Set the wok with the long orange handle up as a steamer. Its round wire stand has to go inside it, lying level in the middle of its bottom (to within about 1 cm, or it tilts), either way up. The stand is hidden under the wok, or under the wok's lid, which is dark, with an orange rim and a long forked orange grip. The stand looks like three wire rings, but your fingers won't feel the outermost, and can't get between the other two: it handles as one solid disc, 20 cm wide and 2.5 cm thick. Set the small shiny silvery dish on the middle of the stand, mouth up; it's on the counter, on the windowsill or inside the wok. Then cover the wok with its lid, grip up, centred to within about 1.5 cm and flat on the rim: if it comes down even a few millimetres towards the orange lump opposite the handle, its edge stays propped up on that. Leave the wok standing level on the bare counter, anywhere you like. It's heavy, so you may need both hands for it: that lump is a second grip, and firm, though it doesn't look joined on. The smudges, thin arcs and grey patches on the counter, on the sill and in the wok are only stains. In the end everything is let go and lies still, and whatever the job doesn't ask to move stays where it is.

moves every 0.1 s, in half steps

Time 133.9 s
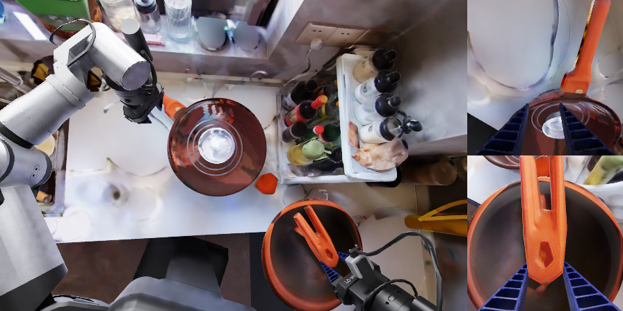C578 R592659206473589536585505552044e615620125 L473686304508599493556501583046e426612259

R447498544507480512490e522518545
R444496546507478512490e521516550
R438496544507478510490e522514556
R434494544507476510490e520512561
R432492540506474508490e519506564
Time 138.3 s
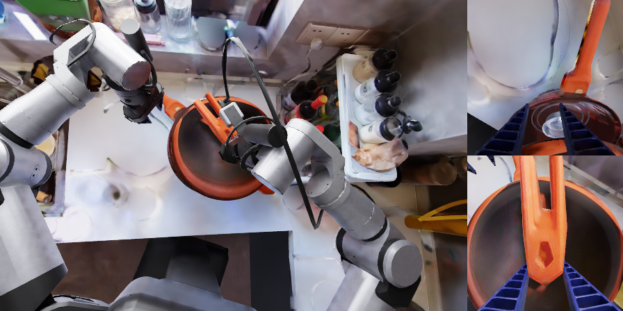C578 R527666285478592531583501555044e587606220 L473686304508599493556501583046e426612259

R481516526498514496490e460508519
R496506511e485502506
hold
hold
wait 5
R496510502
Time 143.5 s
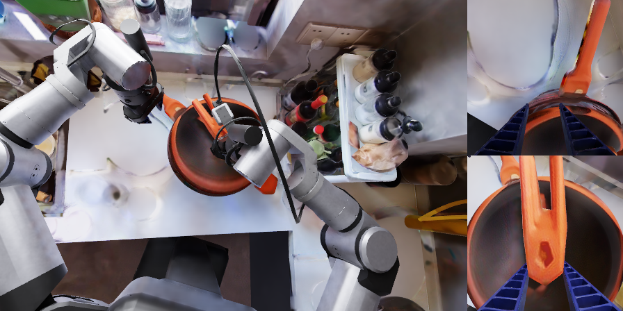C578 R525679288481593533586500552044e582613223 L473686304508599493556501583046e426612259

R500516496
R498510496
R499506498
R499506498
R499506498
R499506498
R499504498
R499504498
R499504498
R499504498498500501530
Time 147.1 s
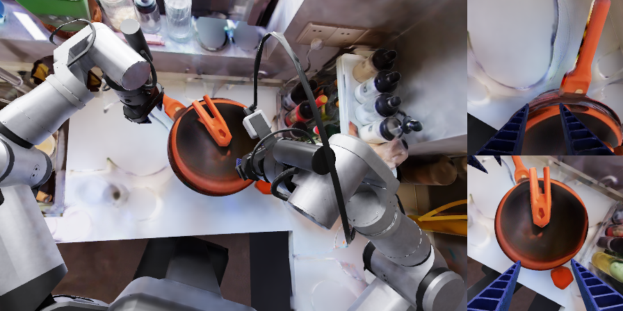C578 R537645273480593531586501552072e595596214 L473686304508599493556501583046e426612259

hold
hold
hold
hold
hold
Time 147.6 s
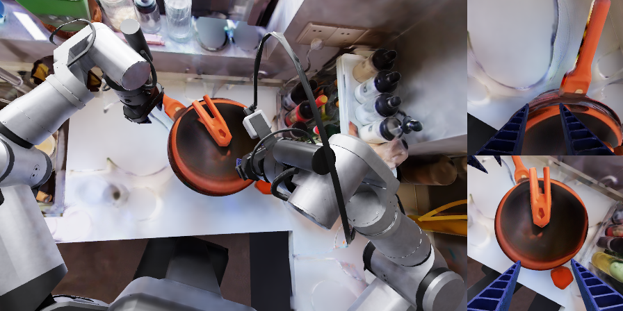C578 R537645273480593531586501552072e595596214 L473686304508599493556501583046e426612259

done
